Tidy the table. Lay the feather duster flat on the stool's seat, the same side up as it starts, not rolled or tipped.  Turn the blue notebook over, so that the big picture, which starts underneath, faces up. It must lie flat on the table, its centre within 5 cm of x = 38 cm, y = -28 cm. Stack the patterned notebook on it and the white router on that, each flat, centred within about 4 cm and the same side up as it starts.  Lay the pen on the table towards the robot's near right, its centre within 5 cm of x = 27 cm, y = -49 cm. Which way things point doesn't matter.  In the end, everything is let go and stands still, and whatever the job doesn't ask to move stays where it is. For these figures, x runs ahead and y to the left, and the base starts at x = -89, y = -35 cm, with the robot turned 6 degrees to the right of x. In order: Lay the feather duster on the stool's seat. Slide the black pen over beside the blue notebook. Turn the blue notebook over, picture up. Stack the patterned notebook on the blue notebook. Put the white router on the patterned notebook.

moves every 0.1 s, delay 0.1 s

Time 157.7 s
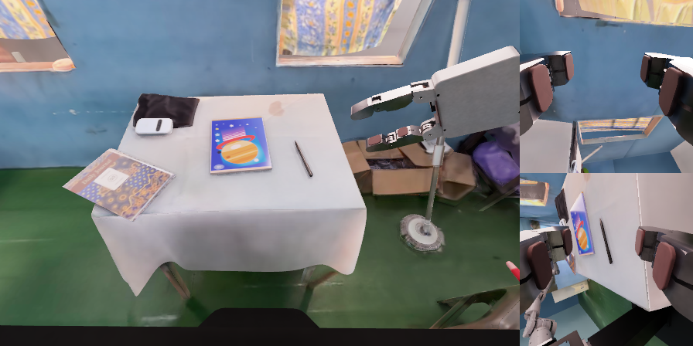C549 R568600375421557523554582484101e618488297 L295598407527483595495402483102e311564261 E500550

B491482485
B491482485
B491482485
B491482485
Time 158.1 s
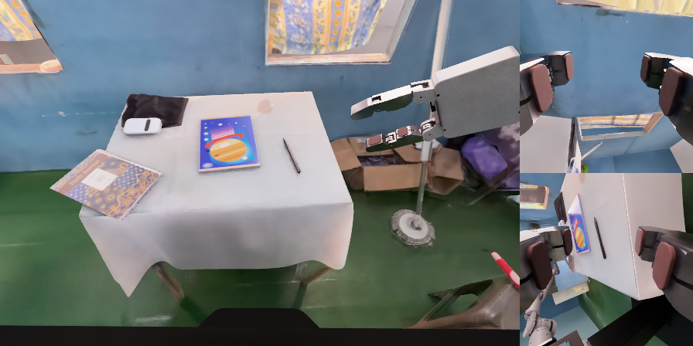C550 R567600371421557522555582484101e618488293 L294598398526483595495402483102e311564253 E500550

B491482485
B491482485
B492482485
B492482485
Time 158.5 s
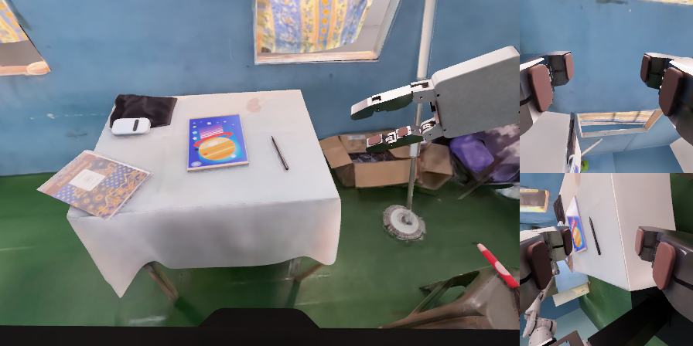C550 R562600375421557521555582485101e614487297 L289598401525483595495402483102e307563256 E500550

B492482485
B491482485
B491482485
B491482485
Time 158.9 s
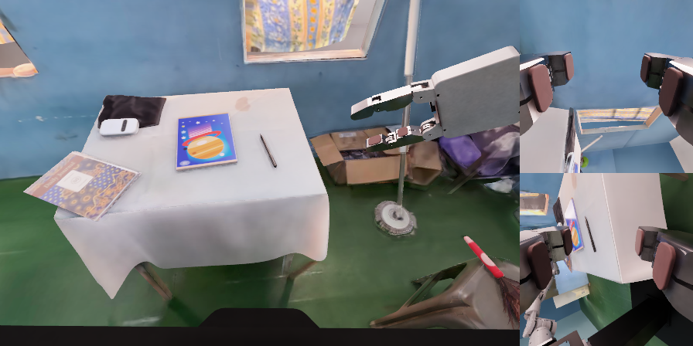C549 R568598367421557523554582483101e618486288 L295596399527483595495402483102e310561253 E500550

B491482485
B491482485
B494487489
B496491492
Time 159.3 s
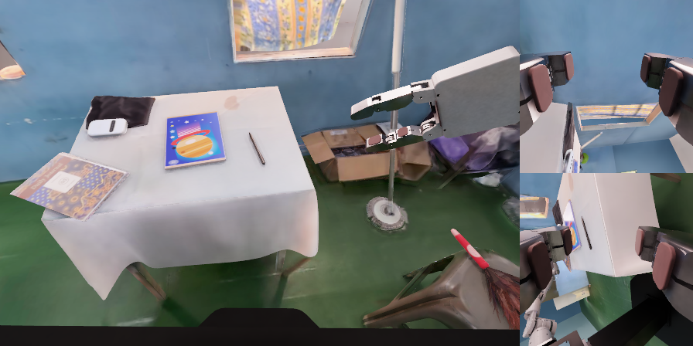C549 R568601373421557523554582484101e618489295 L295599405527483595495402483102e310565259 E500550

B498495495
hold
hold
hold
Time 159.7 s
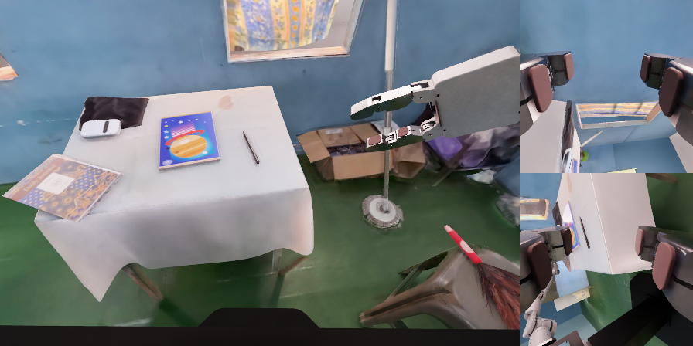C550 R566601370421557523554582484101e616489291 L293599401527483595495402483102e308565256 E501550

hold
E593500
E593500
E551500
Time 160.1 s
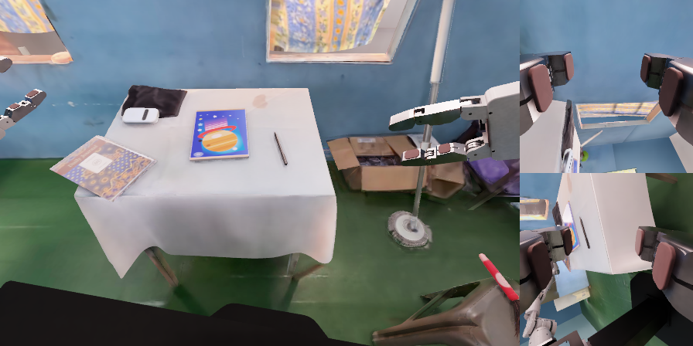C550 R585601358425557534551582476101e623489273 L320599430541483590493402484102e313565283 E510550

E510500
hold
hold
L504504492499502501500e498498496
L513512470499507504500e494496491
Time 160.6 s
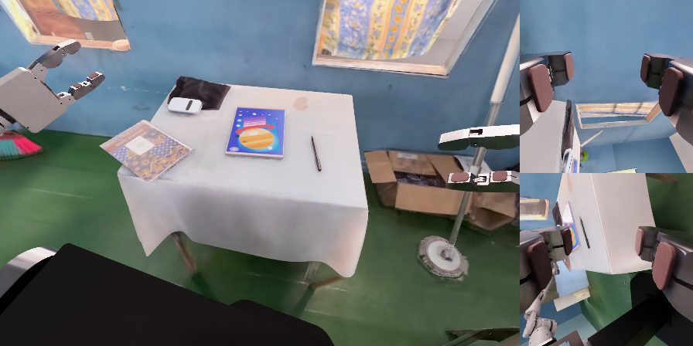C550 R605602343432557546547582468101e628490253 L356601456556484581491401486102e324565312 E518550

L525522441498514507500e491494485
L533531415496520510500e490489481
L535534395494525512500e489484480
L533533382492528513500e491479483
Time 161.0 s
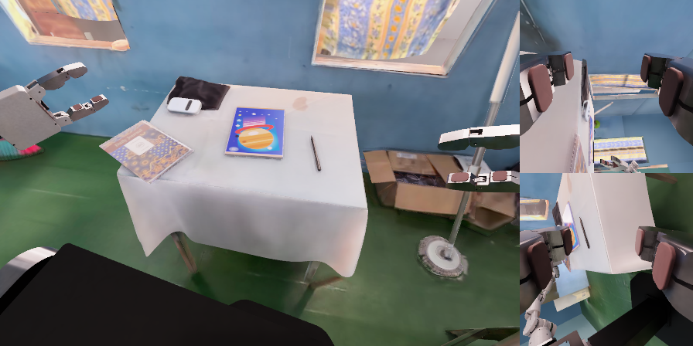C550 R605602343432557546547582468101e628490253 L367610427575493566499400491102e321562307 E518550

L526529381490528512500e494476487
L518521390489526510500e497478492
L509513414491521508500e499482497
L503508445494513505500e501488501
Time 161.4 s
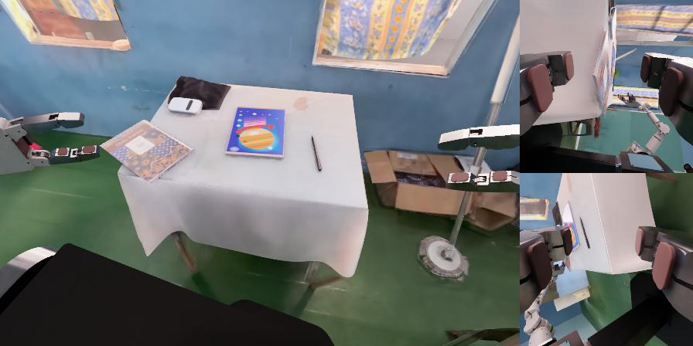C550 R605602343432557546547582468101e628490253 L378620379594514530514401502102e319554302 E518550

L500504479497505502500e501495501
L499502496
hold
hold
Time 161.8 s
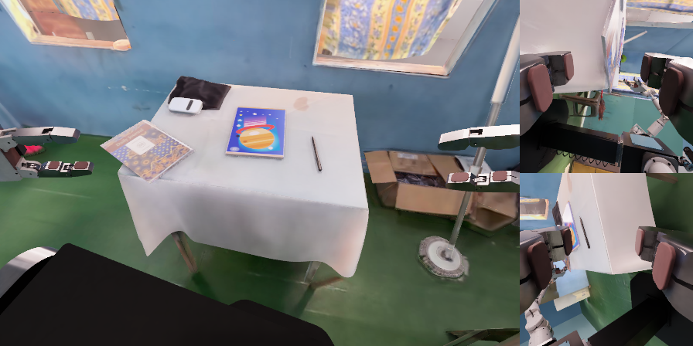C550 R605602343432557546547582468101e628490253 L378622370596518522517402505102e319551302 E518550

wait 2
L506501501
L512502502
L514502502
L514502503
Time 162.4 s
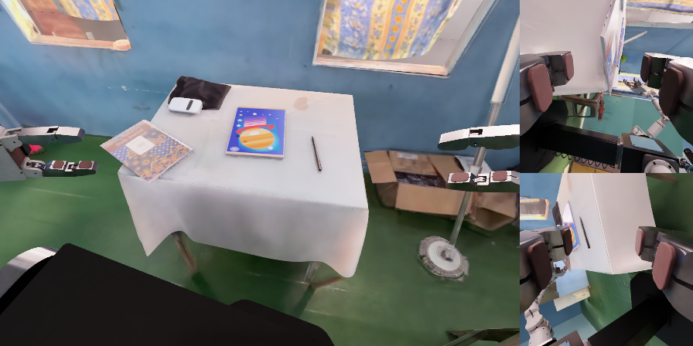C550 R605602343432557546547582468101e628490253 L381622371596518522517402505102e319550302 E518550

L514501503
L514501502
L513502502
L513502503
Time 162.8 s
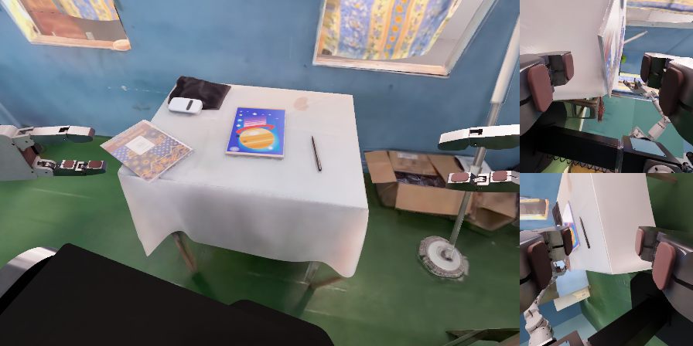C550 R605602343432557546547582468101e628490253 L387623372596518522517402505102e319548301 E518550

L513502503
L514502503
L514502503
L514502502
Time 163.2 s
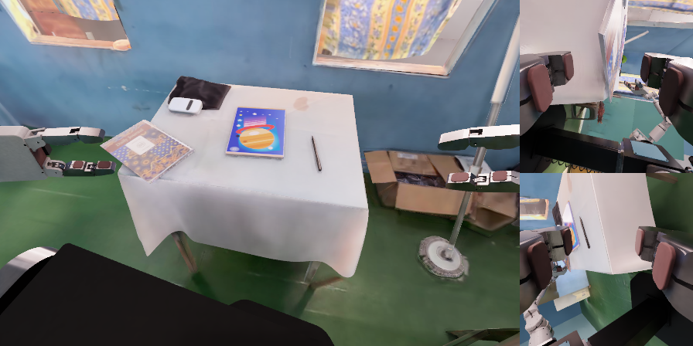C550 R605602343432557546547582468101e628490253 L393625373596518522517402506102e319547301 E518550

L514502502
L514502503
L514502503
L513502502
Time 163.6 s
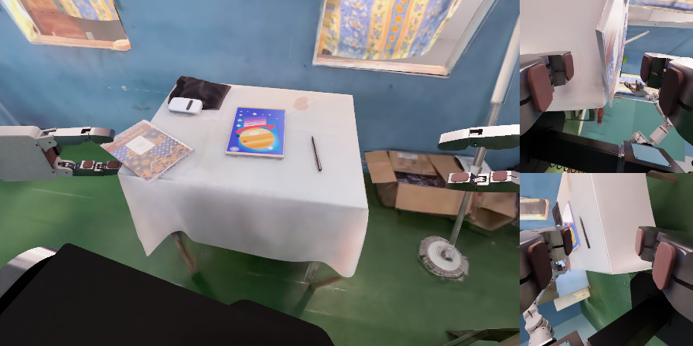C550 R605602343432557546547582468101e628490253 L398626374596518522517402506102e319547301 E519550

L508501501500500500460
L502500500500500500460
L500499500500500500460
L500500500500500500460
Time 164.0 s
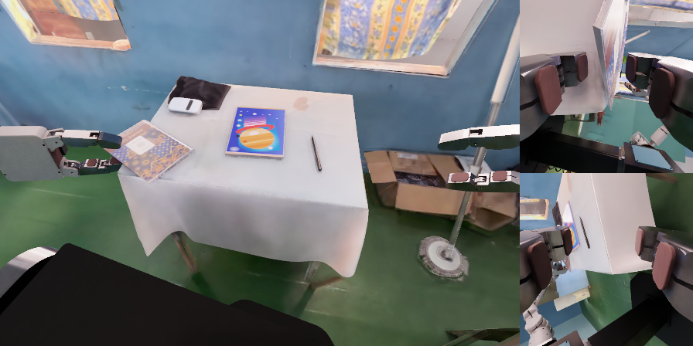C550 R605602343432557546547582468101e628490253 L401626374596518522517402505043e319546301 E519550

L500500500500499500477
L500500500500500500480
L500500500500500500495
hold
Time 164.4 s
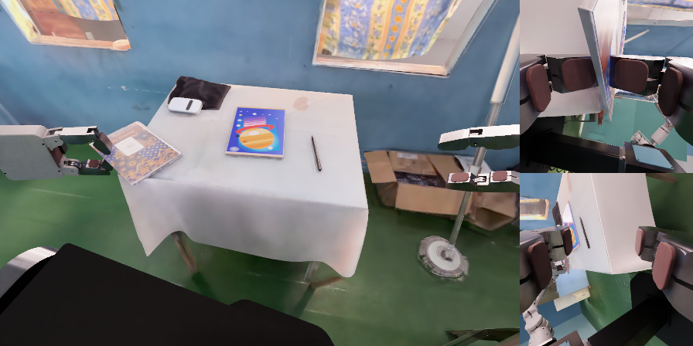C550 R605602343432557546547582468101e628490253 L401625375596518522517402504002e319546301 E519550

hold
hold
hold
L500494500500500498500
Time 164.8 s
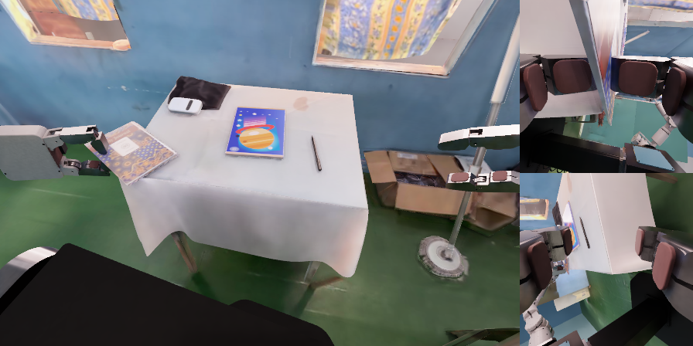C550 R605602343432557546547582468101e628490253 L401626375596518522518402504000e319546300 E519550

L500488500
L500487501501500498500
L500486500501500497500
L500486500501500497500
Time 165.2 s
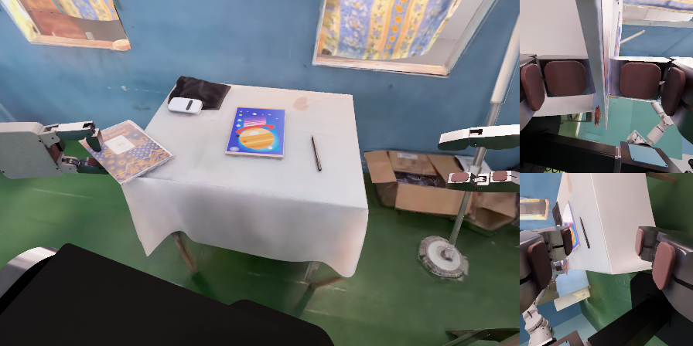C550 R605602343432557546547582468101e628490253 L402621375596515522514401504000e319545300 E519550

L500486500501500497500
L499486500501500497500
L499487500501500497500
L500492501
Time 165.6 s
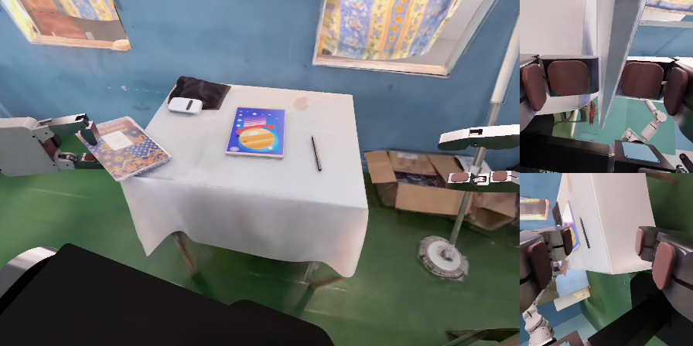C550 R605602343432557546547582468101e628490253 L402615374597510522509400503000e319545300 E519550

L500491501
L500487500501500498500
L500486500501500497500
L500487501501500497500
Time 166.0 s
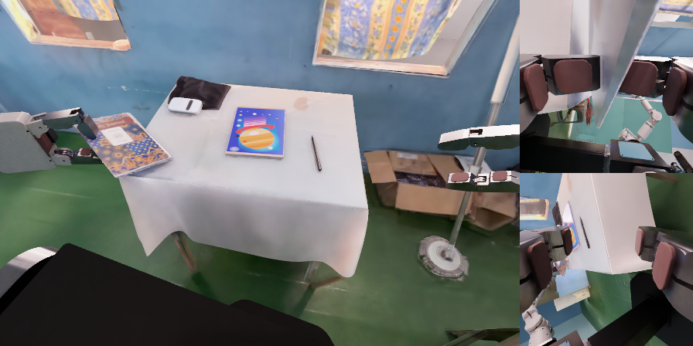C550 R605602343432557546547582468101e628490253 L401610375597507522507400502000e319544299 E519550

L500486501501500497500
L500486500501500497500
L500486500501500497500
L500486500500499498500
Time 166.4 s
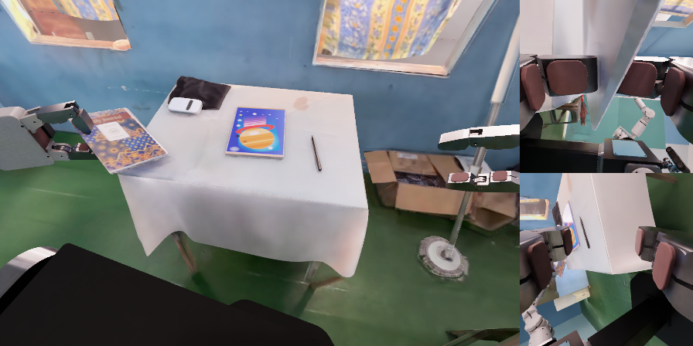C550 R605602343432557546547582468101e628490253 L402604375598502522502400501000e319544299 E519550

L500491500
L500498500
hold
hold
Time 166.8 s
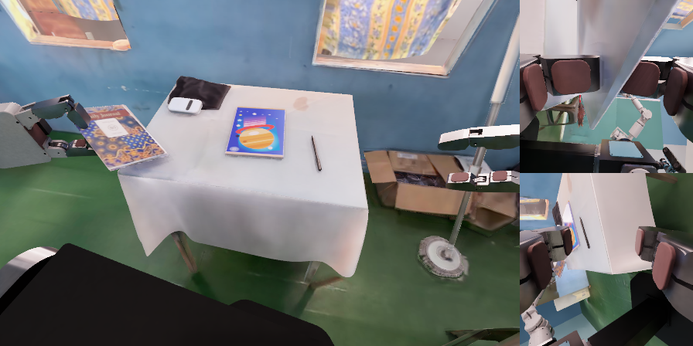C550 R605602343432557546547582468101e628490253 L401602375597501523501400501000e319542299 E519550

hold
L499496503502500499500e500500501
L499484511504498500500e502492501
L500470522506495501500e505477499
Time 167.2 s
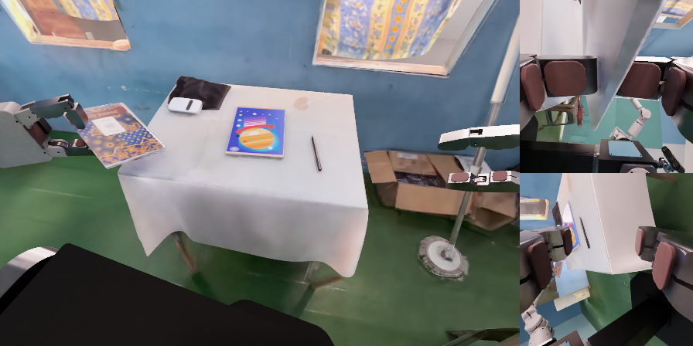C550 R605602343432557546547582468101e628490253 L401600376597500524500400500000e319541299 E519550

L505457530508494501500e510465502
L514450535509494502500e516458508
L529447538509495502500e524452515
L548451537508498502500e534451525
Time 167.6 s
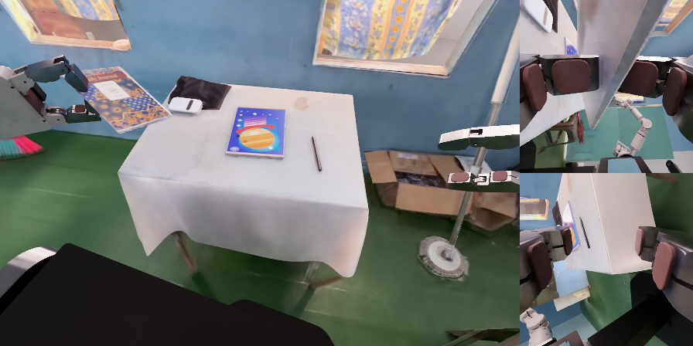C550 R605602343432557546547582468101e628490253 L406580390595497532502401487000e325527302 E519550

L566464533505500503500e543454534
L584482527500502502500e551461542
L599500518496505501500e558472549
L606521506493506501500e562485552
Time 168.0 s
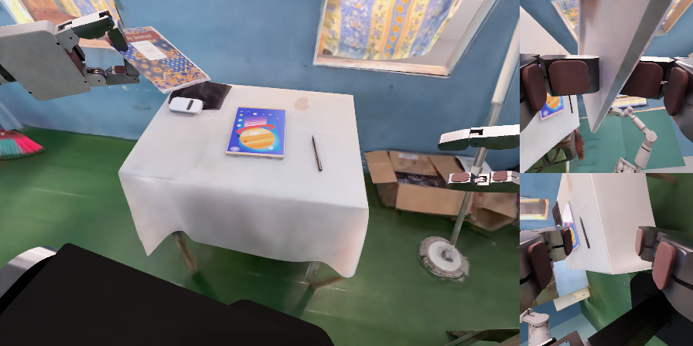C550 R605602343432557546547582468101e628490253 L436566404595497532503402481000e343510316 E519550

L603538494490506501500e562495550
L594547484488506501500e558505545
L576548479489505501500e549510536
L558542478490504501500e538511527
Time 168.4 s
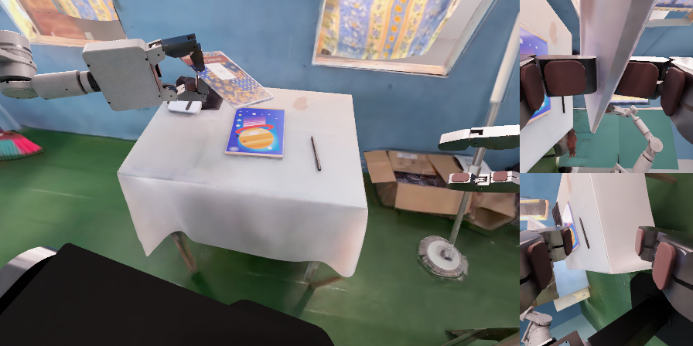C549 R608601342432557546547582468101e632488252 L480578401597501525503400494000e370506334 E519550

L534527484494502501500e523508515
L512511493e509502505
L502503499
hold
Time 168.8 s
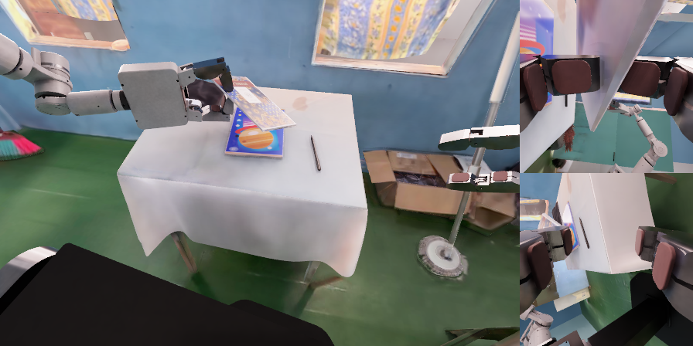C549 R608601342432557546547582468101e632488252 L492588396597504522504400502000e379509341 E519550

hold
hold
hold
hold
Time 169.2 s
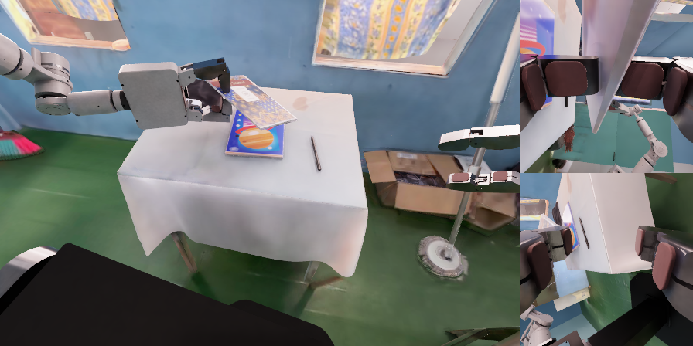C549 R608601342432557546547582468101e632488252 L492589396597504522504400502000e380509341 E519550

hold
L500506501499500504500
L501512502498500507500
L501513503498501508500
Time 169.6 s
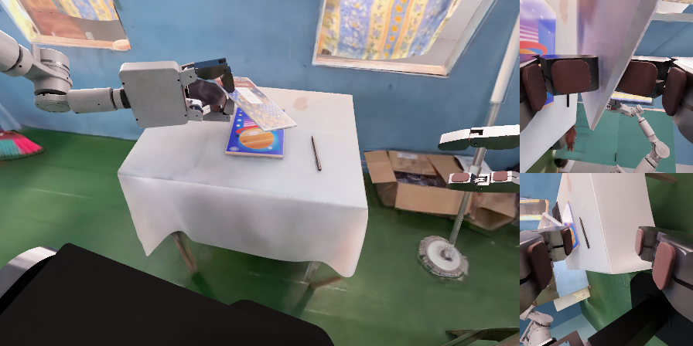C549 R608601342432557546547582468101e632488252 L493590396597508522507400502000e381507340 E519550

L501513502498501508500
L501511502499500507500
L501510502499500507500
L501512502498500508500
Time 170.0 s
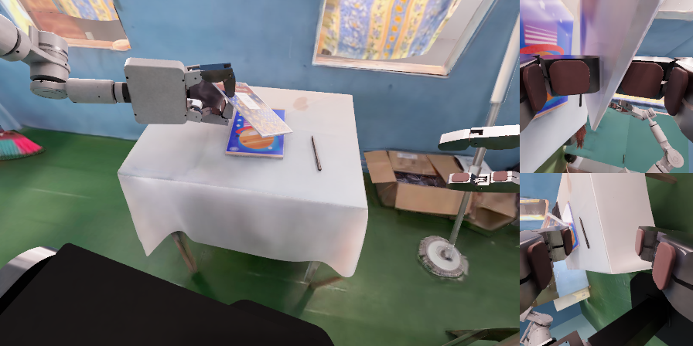C549 R608601342432557546547582468101e632488252 L493595397596519521518402505000e388502338 E519550

L502513503498500509500
L502513503498500509500
L501510502499500507500
L501511501499500507500
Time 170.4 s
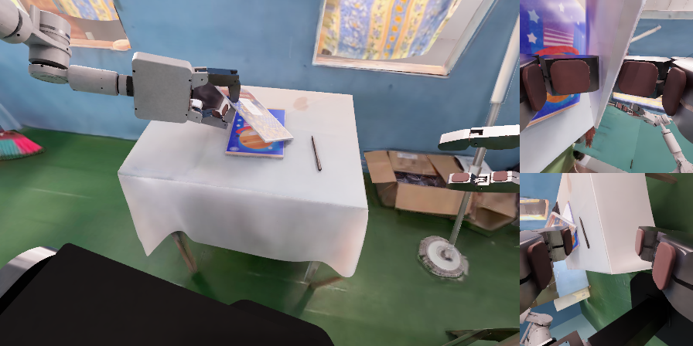C549 R608601342432557546547582468101e632488252 L494600398593531520530405508000e397496335 E519550

L502513502498500508500e527493495
L502514502498500508500e530494495
L501514502499501508500
L501511502499501507500
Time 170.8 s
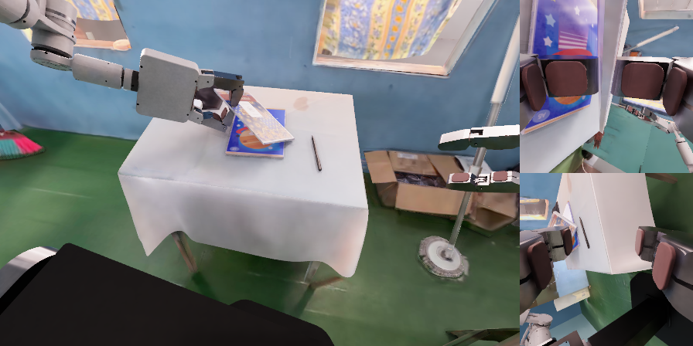C550 R605602343432557546547582468101e628490253 L491607399589542519540409510000e403495333 E519550

L501505502499500503540
L500501500500500501540
L500500500500500500540
L500500500500500500540
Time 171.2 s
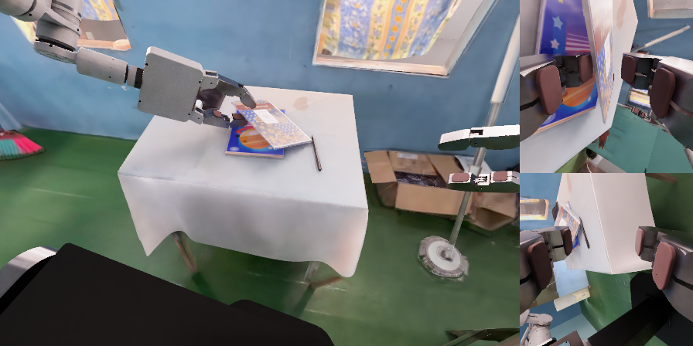C549 R608601342432557546547582468101e632488252 L495608399587546518545411511049e411493331 E519550

L499501500500500500540
L499501500500500500526
L500500500500500500510
hold
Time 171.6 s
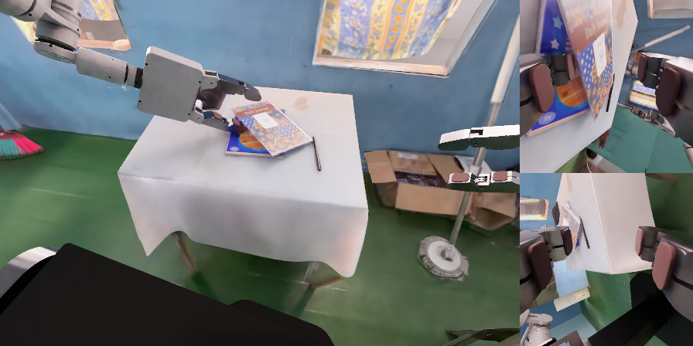C549 R608601342432557546547582468101e632488252 L495608399587546518545411511101e410493331 E519550

hold
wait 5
L494500499
L488500497
L486500497
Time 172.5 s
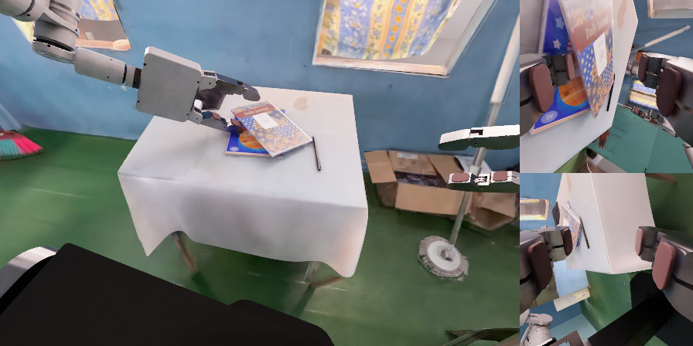C549 R608601342432557546547582468101e632488252 L493608399587546518545411511101e410493331 E519550

L486500498
L486500497
L486500497
L487500498
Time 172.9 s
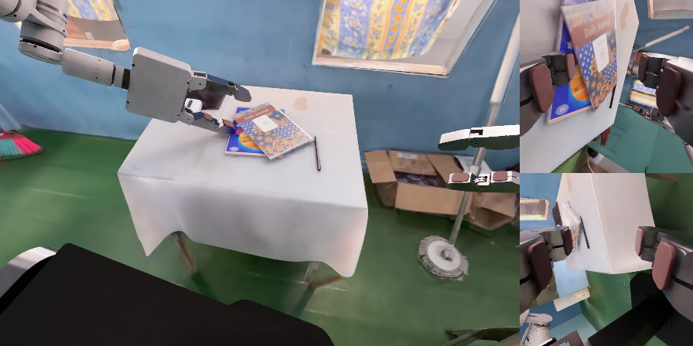C549 R608601342432557546547582468101e632488252 L487608398587546518545411511101e406492331 E519550

L488500498e499500500
L487500497e500500500
L486500497
L486500497
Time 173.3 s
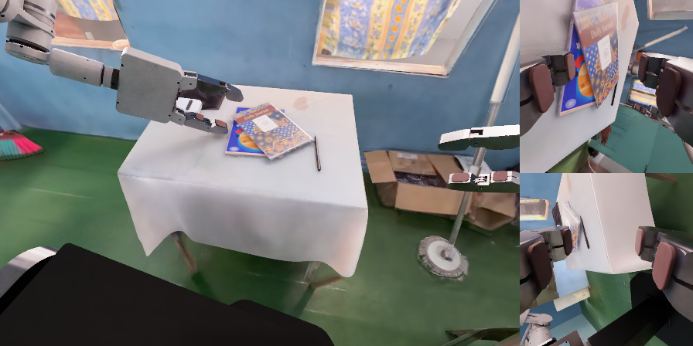C549 R608601342432557546547582468101e632488252 L482607397587546519545411511101e405492331 E519550

L486500497
L486500498
L487500498
L489500498
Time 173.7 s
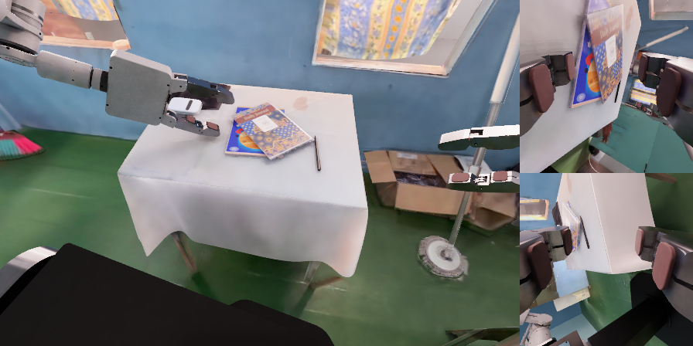C549 R608601342432557546547582468101e632488252 L476608395587546518545411511101e402492331 E519550

L490500498
L491500498
L493494499e504498498
L495489499e507495495
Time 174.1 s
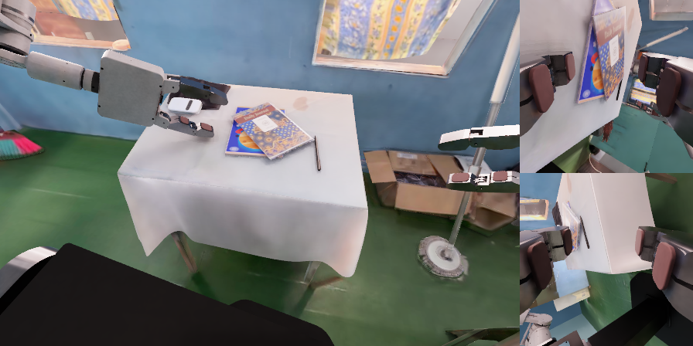C549 R608601342432557546547582468101e632488252 L472607394587546518545411511101e399492330 E519550

L495488499
L495487500
L495487500
L496488499
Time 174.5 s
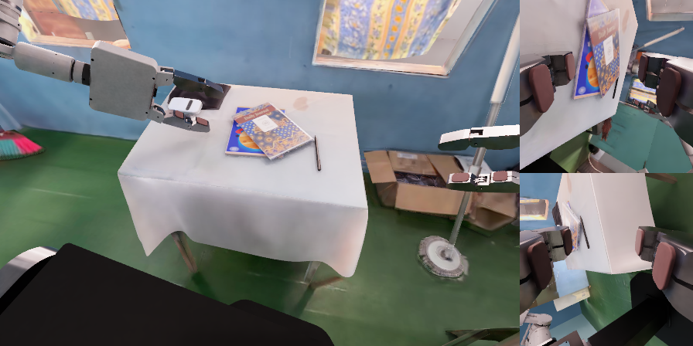C549 R608601342432557546547582468101e632488252 L470602394587546518544411511101e401490328 E519550

L498493500
hold
hold
hold
